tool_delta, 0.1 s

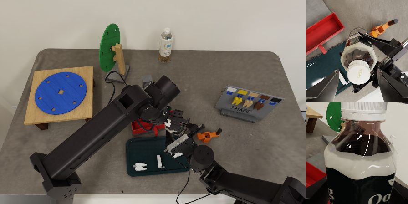R 87 695 309, -43 10 90, 77 -47 42, 58. L 57 608 276, 37 91 20, 88 -28 -38, 50. Camera 873, 1 87 50, 100 -1 0

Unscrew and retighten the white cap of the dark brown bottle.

R500500500500500500487 L501501505500501500500
